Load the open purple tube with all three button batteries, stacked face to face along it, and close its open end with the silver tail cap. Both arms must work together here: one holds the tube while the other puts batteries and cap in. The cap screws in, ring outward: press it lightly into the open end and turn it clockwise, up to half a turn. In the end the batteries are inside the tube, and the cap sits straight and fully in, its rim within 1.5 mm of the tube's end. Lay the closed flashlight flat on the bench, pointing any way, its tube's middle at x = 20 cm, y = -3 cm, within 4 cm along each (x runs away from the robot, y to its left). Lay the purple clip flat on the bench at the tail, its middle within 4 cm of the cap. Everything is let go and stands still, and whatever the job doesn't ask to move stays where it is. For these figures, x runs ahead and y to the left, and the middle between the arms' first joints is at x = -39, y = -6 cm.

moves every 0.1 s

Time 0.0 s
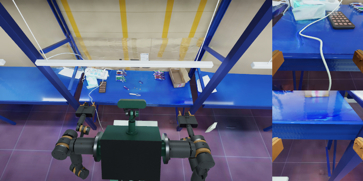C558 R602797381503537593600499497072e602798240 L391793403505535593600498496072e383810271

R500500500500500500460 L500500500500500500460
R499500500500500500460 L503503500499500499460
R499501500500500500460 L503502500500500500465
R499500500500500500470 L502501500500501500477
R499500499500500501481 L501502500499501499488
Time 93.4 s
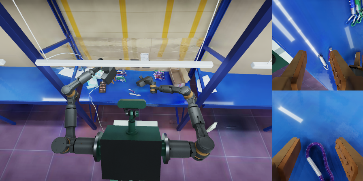C558 R506802470462571560585500553035e586717380 L448767440520598506550484585023e381712382

R500503500
R500503500
R500503500
R500503500
hold
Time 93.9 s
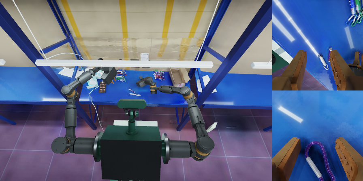C558 R506803470462570560585500553035e586718380 L448767440520598506550484585023e381712382

R500502500
R500500500
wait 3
R500501500
hold
R500500500500500500495
R500501500500500500495
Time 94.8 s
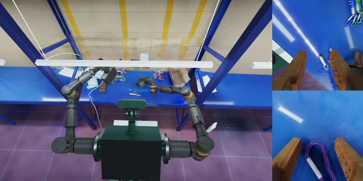C558 R506803470462570560585500553032e586718380 L448767440520598506550484585023e381712382

R500501500500500500493
R500500500500500500493
R501500500500500500493
R500500500500500500493
R500500501500500500493
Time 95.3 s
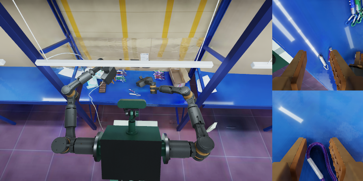C558 R505803470462570560585500553021e586718380 L448767440520598506550484585023e381712382

R500500500500500500493
R500500500500500500493
R500500500500500500493
R500500500500500500493
R500500500500500500494
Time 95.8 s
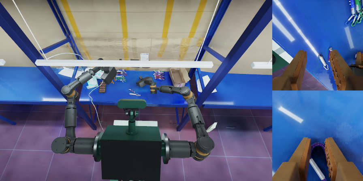C558 R505803470462570560585500553013e586718380 L448767440520598506550484585023e381712382

R500500500500500500495
R500500500500500500495
R500500500500500500495
R500497500500500500506
R500494500
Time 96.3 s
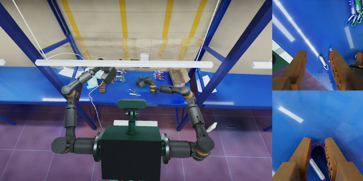C558 R505803470462571560585500553013e586717380 L448767440520598506550484585023e381712382

R500486500
R500478500
R500485500
R500495501
hold
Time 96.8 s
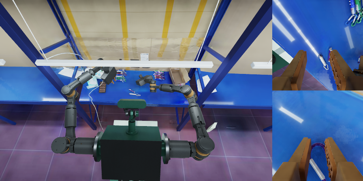C558 R505797470462570560584500554013e585713380 L448767440520598506550484585023e381712382

hold
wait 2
R481502490e488502499
R442505467e463508496
R413504448e444511491
R427500454e453509490
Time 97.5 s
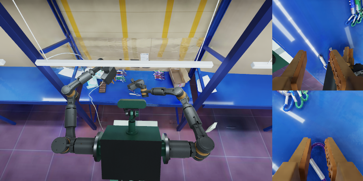C558 R481798457463571560585499553013e572716379 L448767440520598506550484585023e381712382

R467499478e479504495
R493500496
hold
hold
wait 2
R500506500
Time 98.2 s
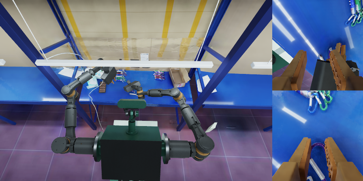C558 R476798454462570560584500554013e567717377 L448767440520598506550484585023e381712382

R500512499
R500511499
R500506500
R500504500
R500502500
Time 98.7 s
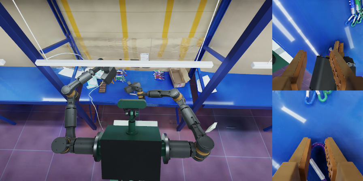C558 R477802454462571560585500553013e567720378 L448767440520598506550484585023e381712382

hold
R500500500500500500517
R499499500500500500517
R500494500500500500509
R500489500
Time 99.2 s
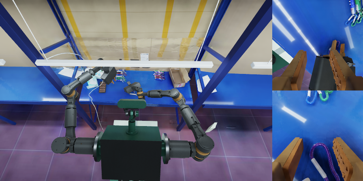C558 R476801453462571560584500554030e568718378 L448767440520598506550484585023e381712382

R506473499
R511458497
R523459494
R534466490
R540468490e539460497
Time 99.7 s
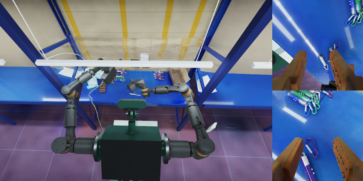C558 R485785450462571559584500554030e578704378 L448767440520598506550484585023e381712382

R540468489e538461494
R541468489
R540468489
R523481495
R507494500
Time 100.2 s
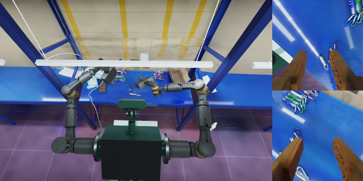C558 R504770444462570560585500553030e597687373 L448767440520598506550484585023e381712382

hold
hold
hold
hold
hold
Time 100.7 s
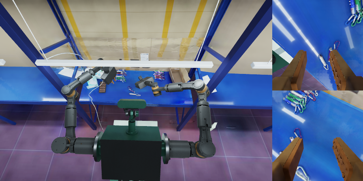C558 R504770444462570560585500553030e597687373 L448767440520598506550484585023e381712382

hold
hold
hold
hold
hold
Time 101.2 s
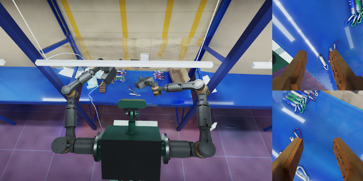C558 R504770444462570560585500553030e597687373 L448767440520598506550484585023e381712382

hold
hold
hold
hold
hold
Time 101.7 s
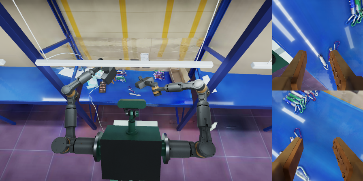C558 R504770444462570560585500553030e597687373 L448767440520598506550484585023e381712382

done
